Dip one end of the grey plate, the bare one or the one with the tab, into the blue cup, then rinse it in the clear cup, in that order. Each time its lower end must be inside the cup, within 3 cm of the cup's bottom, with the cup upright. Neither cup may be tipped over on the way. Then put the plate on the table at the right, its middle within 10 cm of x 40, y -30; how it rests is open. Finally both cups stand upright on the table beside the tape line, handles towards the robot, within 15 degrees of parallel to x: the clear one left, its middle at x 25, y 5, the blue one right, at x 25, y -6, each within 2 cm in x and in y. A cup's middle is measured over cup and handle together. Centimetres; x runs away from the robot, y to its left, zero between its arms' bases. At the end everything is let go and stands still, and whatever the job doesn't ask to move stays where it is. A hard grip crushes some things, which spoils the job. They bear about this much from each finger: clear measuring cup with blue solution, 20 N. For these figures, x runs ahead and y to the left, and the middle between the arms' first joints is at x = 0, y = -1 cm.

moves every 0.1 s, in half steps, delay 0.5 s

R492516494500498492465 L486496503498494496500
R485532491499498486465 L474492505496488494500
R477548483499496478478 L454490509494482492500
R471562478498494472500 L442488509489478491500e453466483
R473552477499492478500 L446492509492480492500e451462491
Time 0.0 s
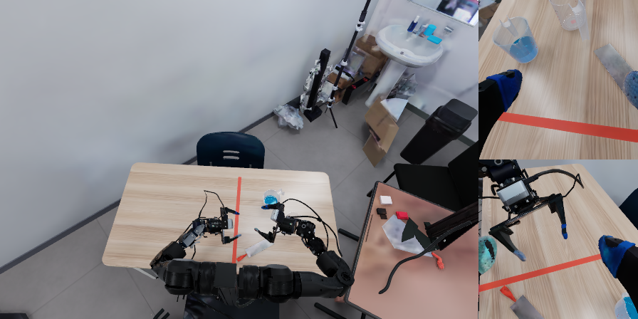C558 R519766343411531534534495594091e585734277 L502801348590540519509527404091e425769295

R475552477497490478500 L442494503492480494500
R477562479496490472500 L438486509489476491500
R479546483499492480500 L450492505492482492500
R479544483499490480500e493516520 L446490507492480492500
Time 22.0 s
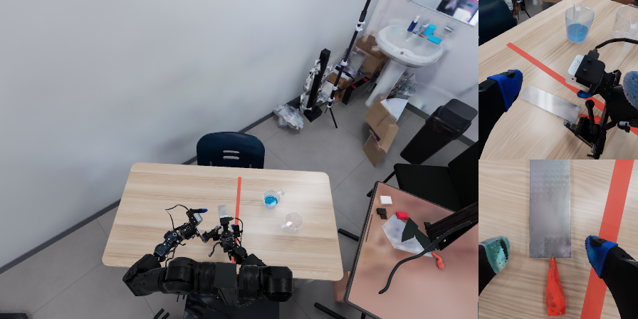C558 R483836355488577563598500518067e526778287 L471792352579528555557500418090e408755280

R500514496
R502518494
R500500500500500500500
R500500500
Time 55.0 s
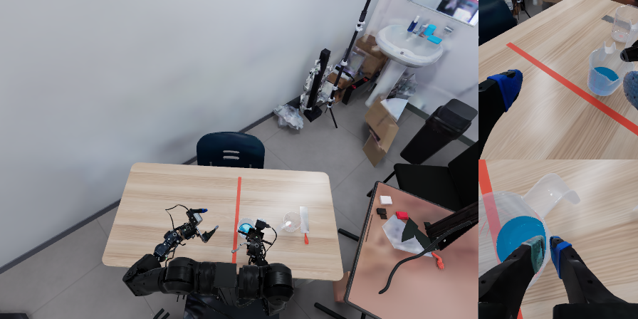C558 R520821348508577563594516469004e534778264 L471792352579528555557500418090e408755280

R500498502500500500526
R500500500500500500516
hold
hold
hold
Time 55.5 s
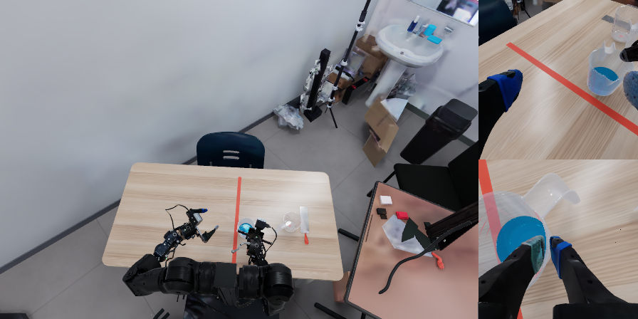C558 R520821348507577563594517469014e534778264 L471792352579528555557500418090e408755280

hold
R502488498 L516508499498500504494
R504476496 L532516498495500510494
R516458497 L554524495493502516488
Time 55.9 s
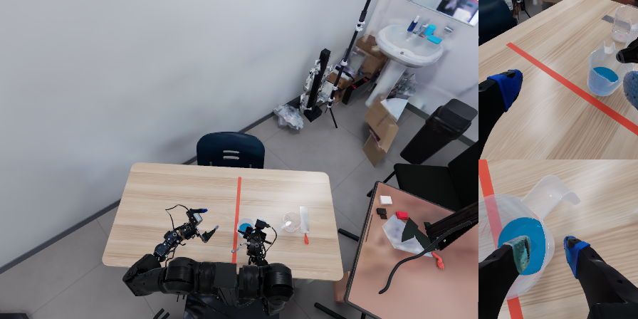C558 R520821349507577564594517469029e534778264 L471792352579528555557500418090e408755280

R528448498498498496500 L568526492491502521488
R532450500e502500502 L566520492493502516488
R551464511498500494500e501502510 L564512493495502514488
R561478519494500496500 L562516495493502516488
R573482524492498494500 L568516490491502517488
R549486517496498494500 L544504496496502508488
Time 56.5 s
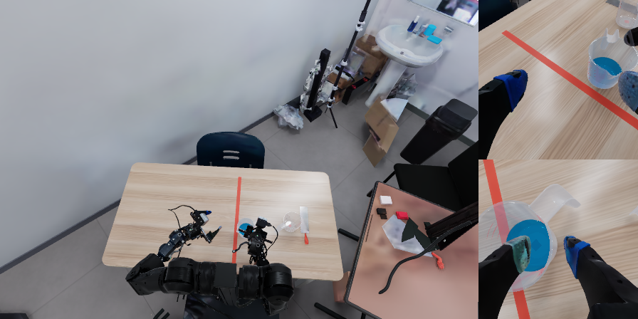C558 R522814348506578563594517470029e535778264 L477798351573542554558502419076e411759282

R551492515496500494500 L544500494496502508488
R559498517492496496500e523498525 L546514491493500516488
R581492524492498492500e534494534 L563512487491502517488
R555492515496500494500 L546502493496502508488
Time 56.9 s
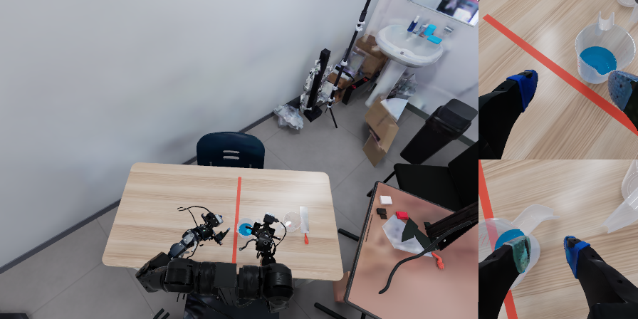C558 R533809351507580560595513471029e538778267 L487803349566556550558505418059e417765285

R553494513494500494500 L544500494496502508492
R561496515490498497500 L542510490493500516500
R581492522492498492500 L557510485493500516500
R555492515496500494500 L542502492496500508500
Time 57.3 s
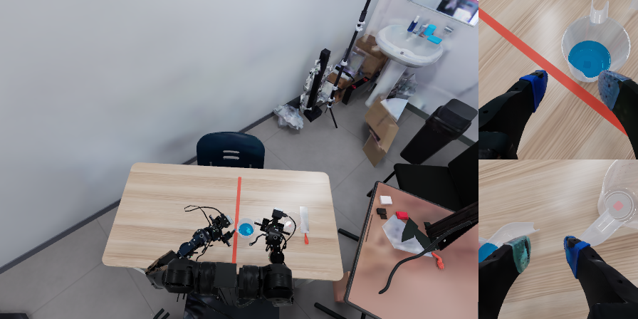C558 R543807354508582557596509472029e544777272 L494806347559565547557507418042e423770289

R553494509494500494500 L540504490495502510500
R555494509492498496500e543480522 L534510490493500516500
R565492512492500494500e547476521 L541506488495500512500
R559492511494498494500 L536502490496500508500
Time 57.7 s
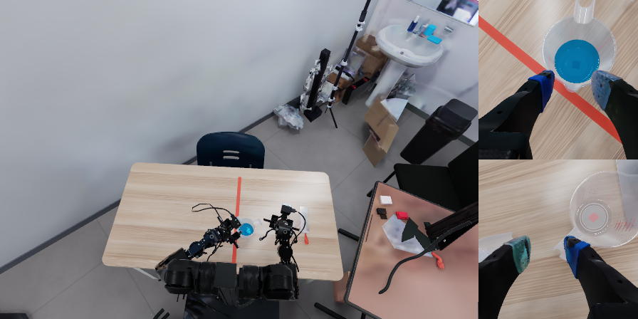C558 R554806357510584553596505474029e549776277 L502808345552573544556510418034e431773293

R534496506496498496500 L524502493496500506500
R516500501 L522504493496500508500
R506500500 L522506493497500510500
L526504491496500508500
